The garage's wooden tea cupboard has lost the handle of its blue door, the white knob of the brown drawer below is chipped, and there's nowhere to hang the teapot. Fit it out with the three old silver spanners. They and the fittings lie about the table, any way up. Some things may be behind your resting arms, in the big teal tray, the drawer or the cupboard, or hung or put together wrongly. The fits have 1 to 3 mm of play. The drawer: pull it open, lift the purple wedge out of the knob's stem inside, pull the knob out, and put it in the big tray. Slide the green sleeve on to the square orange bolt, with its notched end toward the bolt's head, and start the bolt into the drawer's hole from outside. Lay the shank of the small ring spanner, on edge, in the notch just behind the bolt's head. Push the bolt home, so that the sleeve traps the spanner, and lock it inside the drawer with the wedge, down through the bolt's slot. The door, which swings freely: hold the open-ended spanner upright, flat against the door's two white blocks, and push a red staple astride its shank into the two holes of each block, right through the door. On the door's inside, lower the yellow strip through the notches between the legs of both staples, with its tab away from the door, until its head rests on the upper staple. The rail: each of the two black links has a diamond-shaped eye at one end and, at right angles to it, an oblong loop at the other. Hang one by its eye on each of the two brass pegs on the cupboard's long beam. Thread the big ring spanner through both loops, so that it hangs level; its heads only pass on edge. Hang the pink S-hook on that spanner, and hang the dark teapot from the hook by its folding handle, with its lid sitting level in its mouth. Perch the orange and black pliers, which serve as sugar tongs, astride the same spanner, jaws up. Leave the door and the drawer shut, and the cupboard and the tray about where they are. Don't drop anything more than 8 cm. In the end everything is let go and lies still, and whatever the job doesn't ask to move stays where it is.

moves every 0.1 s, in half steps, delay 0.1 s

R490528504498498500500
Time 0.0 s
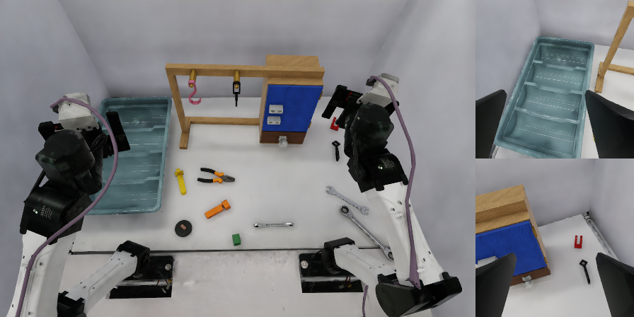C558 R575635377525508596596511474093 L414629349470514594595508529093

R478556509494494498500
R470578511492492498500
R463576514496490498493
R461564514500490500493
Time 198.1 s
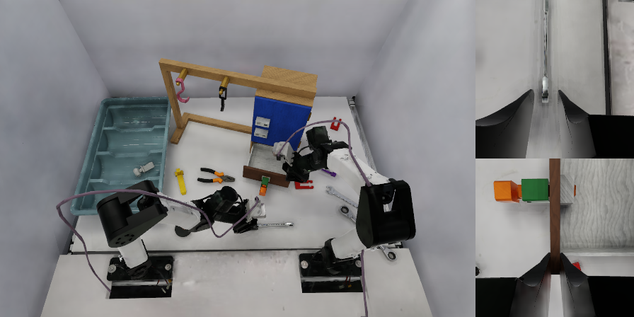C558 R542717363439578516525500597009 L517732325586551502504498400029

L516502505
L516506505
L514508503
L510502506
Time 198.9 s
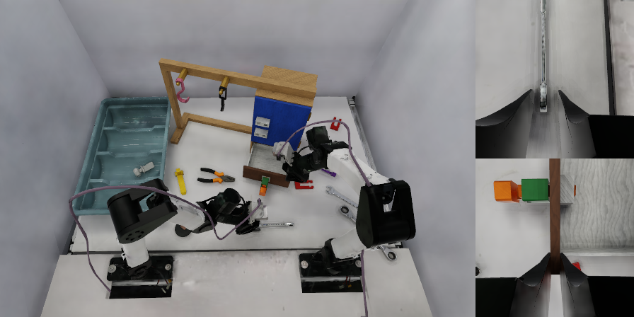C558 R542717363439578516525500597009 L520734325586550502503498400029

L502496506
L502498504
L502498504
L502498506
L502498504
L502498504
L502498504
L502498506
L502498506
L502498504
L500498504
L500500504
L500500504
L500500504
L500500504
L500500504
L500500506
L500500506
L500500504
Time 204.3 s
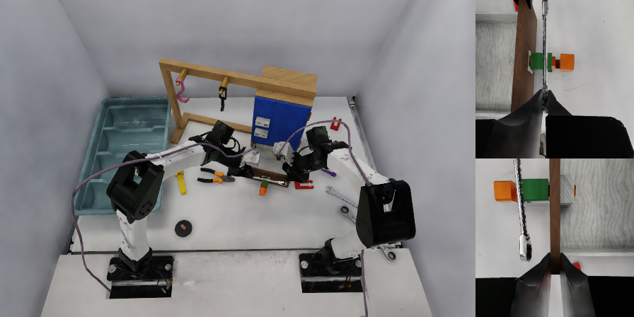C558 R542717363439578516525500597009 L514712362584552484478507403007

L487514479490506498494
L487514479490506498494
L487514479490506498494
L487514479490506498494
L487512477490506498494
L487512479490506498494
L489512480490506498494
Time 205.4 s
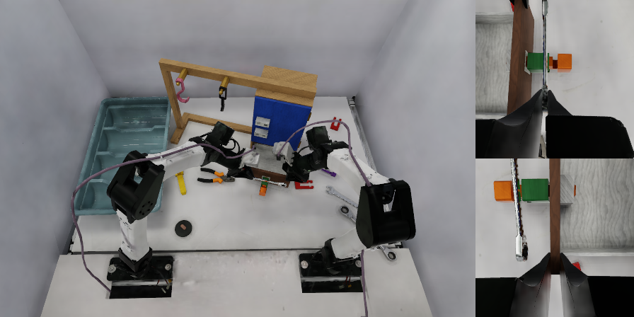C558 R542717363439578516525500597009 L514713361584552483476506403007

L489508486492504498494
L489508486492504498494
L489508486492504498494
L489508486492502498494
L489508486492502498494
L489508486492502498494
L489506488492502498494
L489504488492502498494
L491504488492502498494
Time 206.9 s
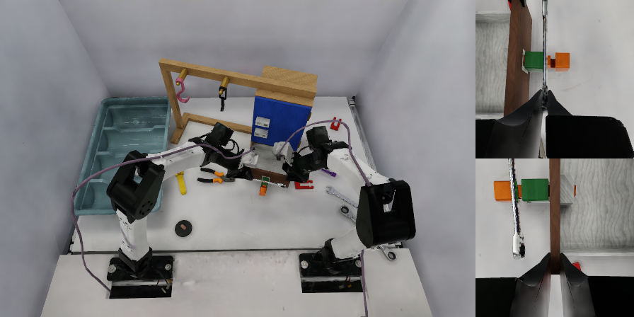C558 R542717363439578516525500597009 L514714360584551482476505403007

L493514486492506502494
L493508486492504500494
L493502488494504500494
L495500488494504500494
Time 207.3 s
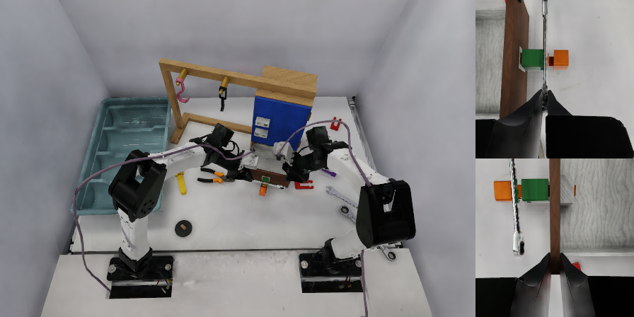C558 R542717363439578516525500597009 L513715360583552481475504403007

L496500490494504500494
L495500488494504500494
L496500490494502500494
L496498490494502500494
L496498490494502500494
L496498490494502500494
L496498490494502500494
L496498490494502500494
L496498490
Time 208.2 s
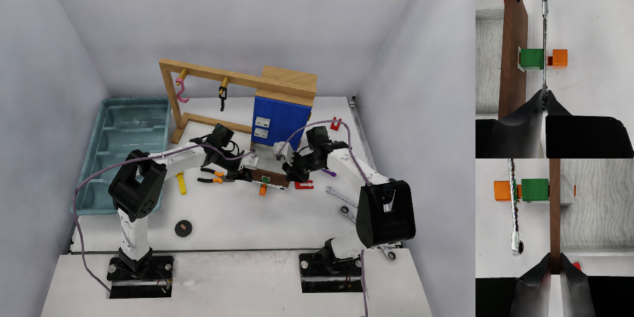C558 R542717363439578516525500597009 L513716360583552480475504403007

L496498494
L498498496
hold
hold
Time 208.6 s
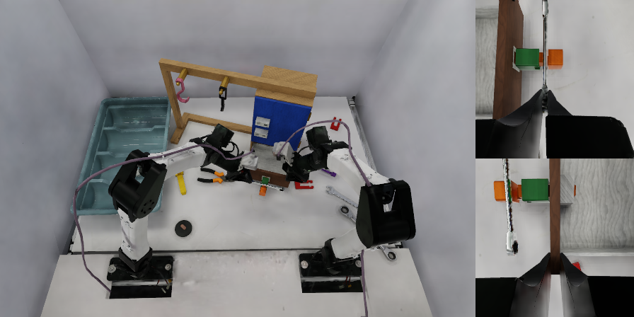C558 R542717363439578516525500597009 L513716359583552479474502403007

hold
L498504502
L498510502502500498494
L498510502
L498510502
L500508502
L500508502
L500508502
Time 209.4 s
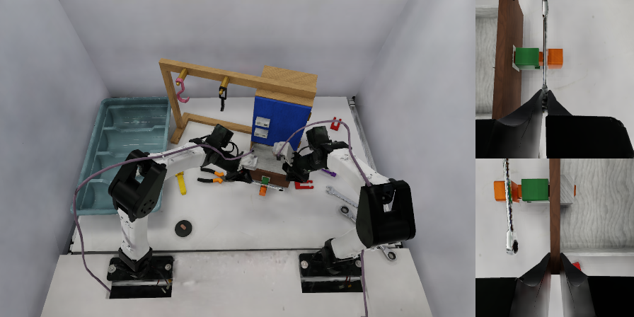C558 R542717363439578516525500597009 L513716359583551479474502403007

L500508502
L500508502
L500508500
L500508500
L498506500
hold
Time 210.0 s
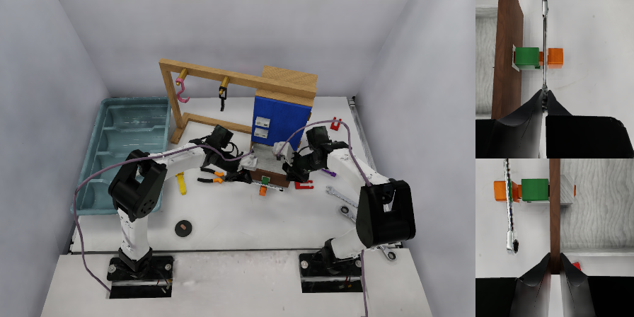C558 R542717363439578516525500597009 L513716359583551479474502403007

hold
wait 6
L502504500
L502508500
L502510500
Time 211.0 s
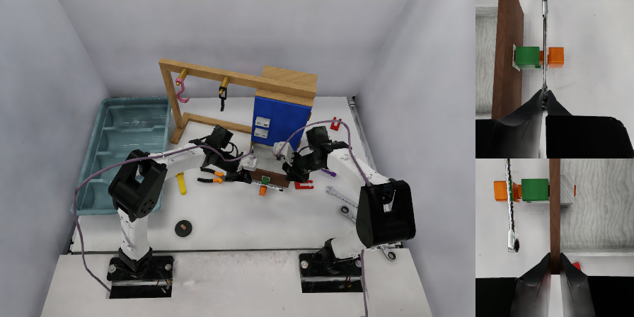C558 R542717363439578516525500597009 L513717359583551479474503403007

L502512500
L502510500
L502510500
L502512500
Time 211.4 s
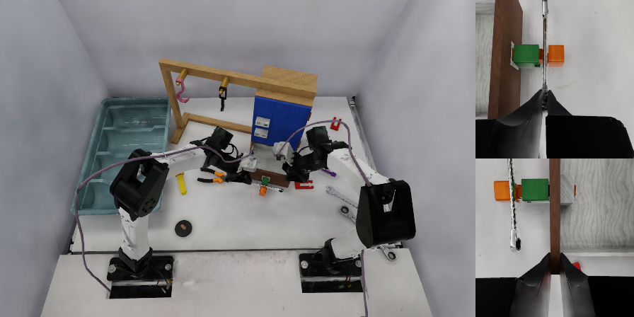C558 R542717363439578516525500597009 L513719359583551479474503403007

L502514500
L502512500
L502512502
L502512502
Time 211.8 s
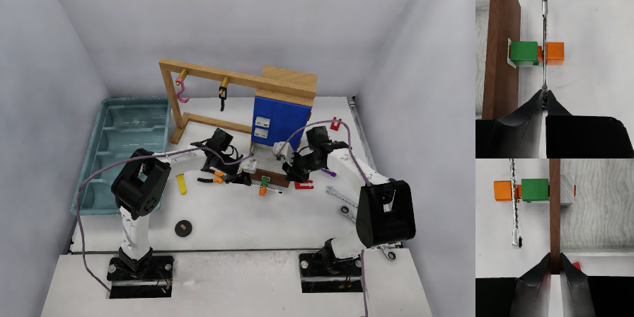C558 R542717363439578516525500597009 L512721359583551479474502403007

L502510502
L502512502
L502510502
L502506502
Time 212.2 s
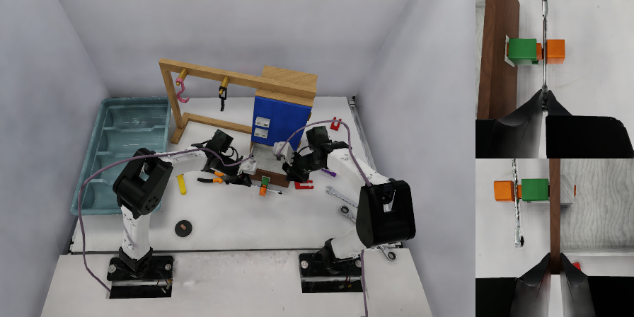C558 R542717363439578516525500597009 L513723359583551479474502403007

hold
hold
hold
L502500504
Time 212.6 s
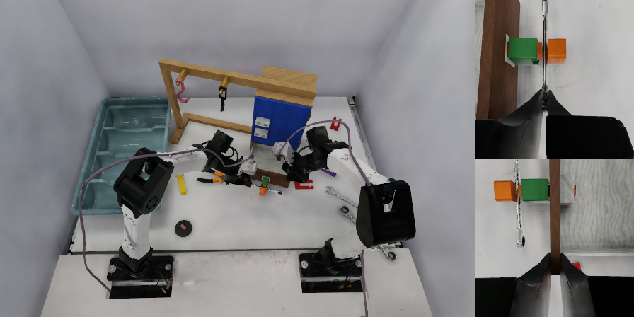C558 R542717363439578516525500597009 L513724359583551479474503403007

L502500508
L503500512
L505498518
L505496522502500500494
L505496524
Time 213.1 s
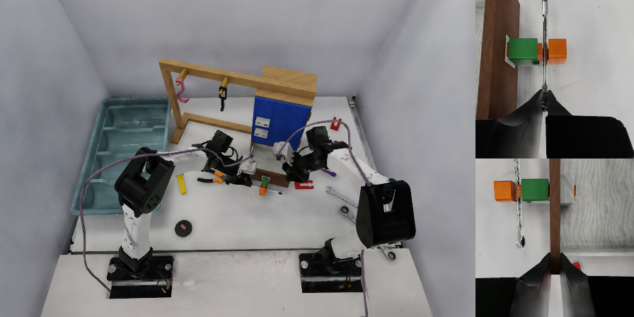C558 R542717363439578516525500597009 L513724359584549478473502404007

L505496528
L505494532506496504494
L505494532506496504494
L503494532508496504494
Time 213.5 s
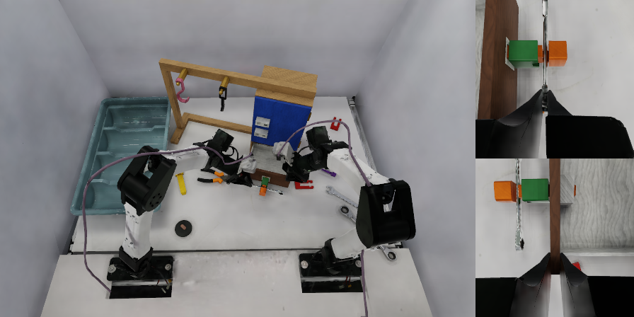C558 R542717363439578516525500597009 L514724359584548475472499404007

L503494532510496504494
L503494532512494503494
L503494532512494503494
L503494532512494503494
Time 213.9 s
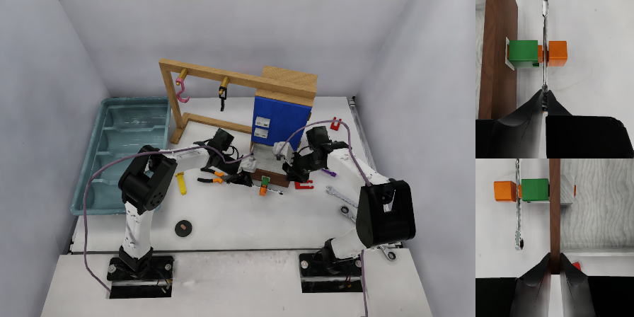C558 R542717363439578516525500597009 L514724359584548474471498404007

L503494532512494503494
L503494532512494503494
L503494532512494503494
L503494532512494503494
L503494532512494503494
L503494530512494503494
L501496526512496501494
L501496516508496502494
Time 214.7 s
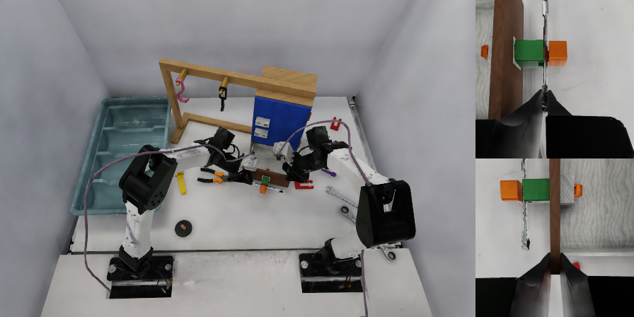C558 R542717363439578516525500597009 L514724362583550476472500404007

L500498510
L500498508
L500498508
L500498510
L500498508
L500498508
L500498510
L500498510
L500498510
L500498508
L500498508
L500498508504498500514
L500498508504498500510
L500498508504498500509
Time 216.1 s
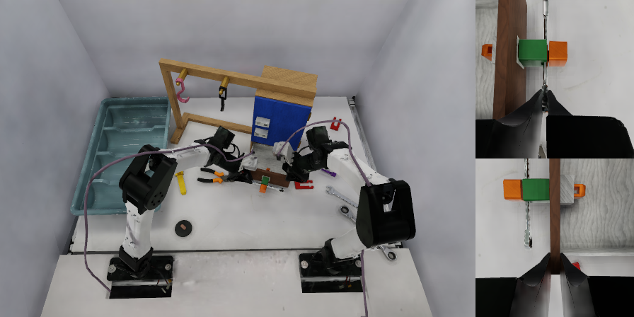C558 R542717363439578516526500597009 L514724362583550477473502404011

L500496506
L500496506
L500496506
L490492508
L478486511
L461474514
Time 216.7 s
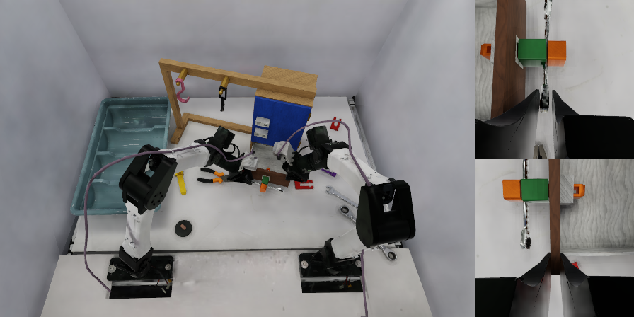C558 R542717363439578517526500597009 L514724363583550478473502404016

L443464519
L455462512
L474462499
L497456482502490498500
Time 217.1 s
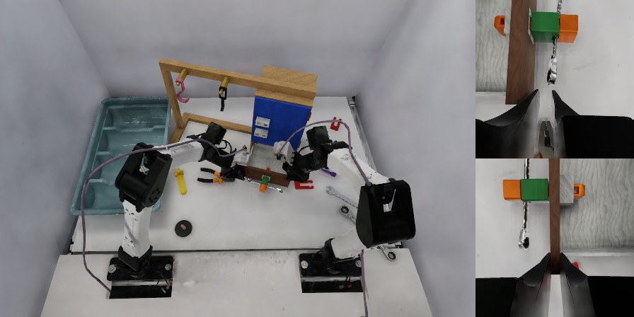C558 R542717363439578516526500597009 L507724368583552481476503403016

L509452474500474500500
L511448467502460498495
L516452465500452496495
L518468461498448494494
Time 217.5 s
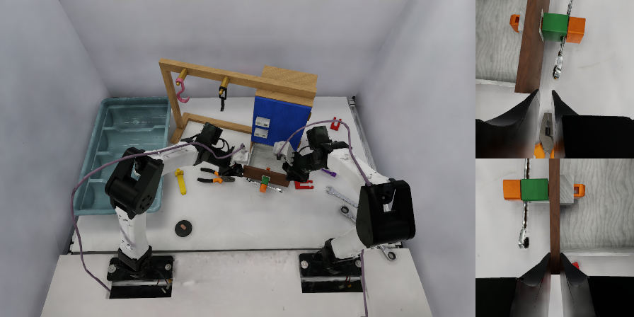C558 R542717363439578516526500597009 L506719368585553494488508401013

L518482465498444492500
L514492465498442490500
L514490465499442486500
L515488467503440482500
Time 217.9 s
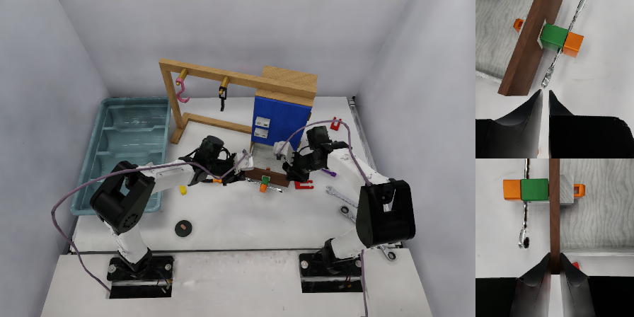C558 R542717363439578516526500597009 L508718363584552515511511401009

L513490467505440480500
L513492467505440478500
L511494469507440476500
L509494472507440472491
